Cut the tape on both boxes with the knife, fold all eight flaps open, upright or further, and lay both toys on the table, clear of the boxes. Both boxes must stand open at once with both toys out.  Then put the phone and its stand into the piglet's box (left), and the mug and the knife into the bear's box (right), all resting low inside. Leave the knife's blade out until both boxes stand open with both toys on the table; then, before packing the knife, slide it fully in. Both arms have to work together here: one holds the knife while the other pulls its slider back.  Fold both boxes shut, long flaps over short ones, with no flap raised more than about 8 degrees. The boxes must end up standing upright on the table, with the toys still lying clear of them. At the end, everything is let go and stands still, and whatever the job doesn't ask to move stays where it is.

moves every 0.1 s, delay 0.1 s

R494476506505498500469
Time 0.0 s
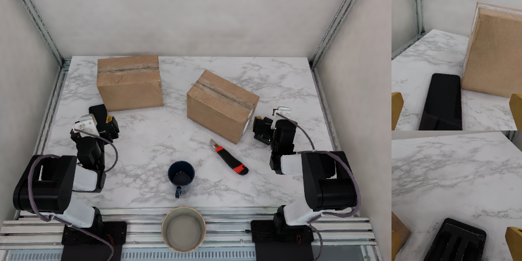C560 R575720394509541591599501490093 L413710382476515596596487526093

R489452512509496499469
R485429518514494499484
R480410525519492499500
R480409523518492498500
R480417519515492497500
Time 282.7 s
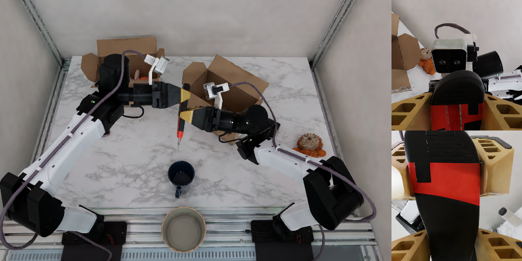C560 R491652352403477500482579558035 L499646364598514513519423440039

hold
L500500499499500500522
L500500499499500500522
L499499499499500500520
R500498499 L499500500
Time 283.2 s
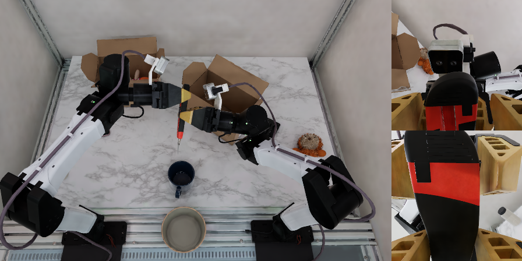C560 R490653352403478501482580557035 L499646364598514513519422440059

R501495499
R501495499
R501495499
R500495499
R501495499 L488499499
R501495499 L477499497
R501496499 L469496495501500501500
R500496499 L466495492
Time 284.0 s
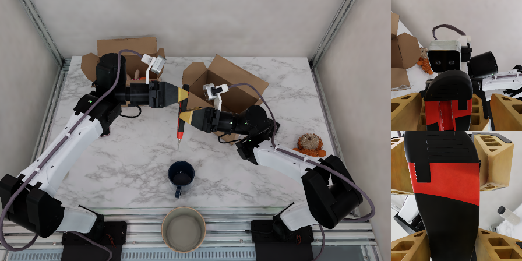C560 R490653352402478501482580557035 L496645364598513514518422440059

R500495498 L468496490
R500495499 L470496489501503501500
R508493506505503499490 L484503503502499504489
R516491514508507497490 L499509516504495508489
R522489520511510495490 L510515527504491511493
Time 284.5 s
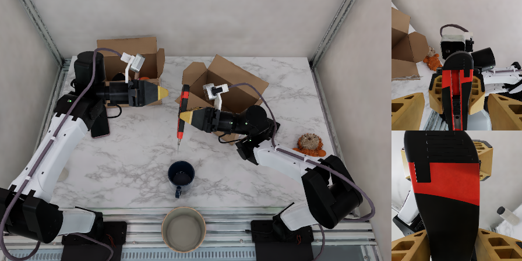C560 R491654353402478502483579559035 L485644364598514516521422441052

R527487521512511493490 L513524541504486514500
R529482518515511493490 L512534548503482516500
R524480513514509494490 L508531545503483516500
R527479513515510492490 L504528545505481517500
R531481515515511491490 L502524547507480518500
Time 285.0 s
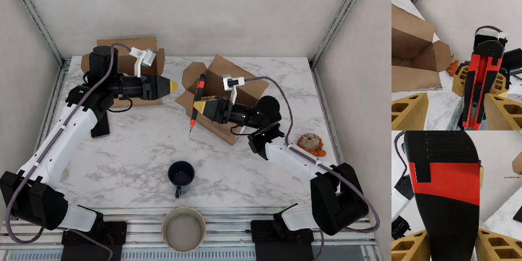C560 R501654364403485516500572569035 L489651375592526529538428442048

R538480516517513489490 L499524549509478520500
R541480514517513488490 L497526550509478521500
R541482509517513486490 L492526549509477523500
R541483505516512485490 L489525548509477523500
R542484501516512484490 L486523546509477524500
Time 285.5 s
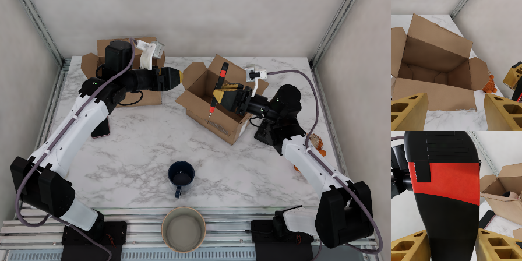C560 R516651373406493535524557578035 L489657390577539550563443448048

R543485498515511484490 L484522544509478524500
R543486493514511483490 L482522542508478525500
R542487489514510483490 L480521540508478525500
R540487483513509482490 L479522537508478526500
R539487479512508481490 L478522535507478526500
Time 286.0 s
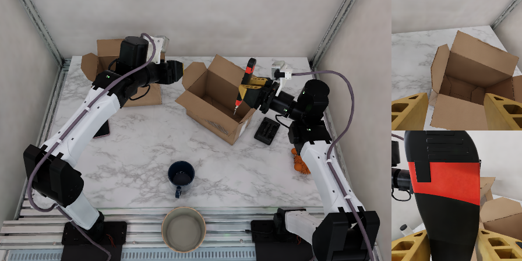C560 R535649377415503553550536578035 L485662403553549569585465460048

R537488474512508481490 L478523534507479527500
R535489470511507481490 L477522533506479527500
R531492465510507481490 L476524530506479528500
R528492463509506481490 L477525528505479529500
R514494471505502487490 L478526525504480529500
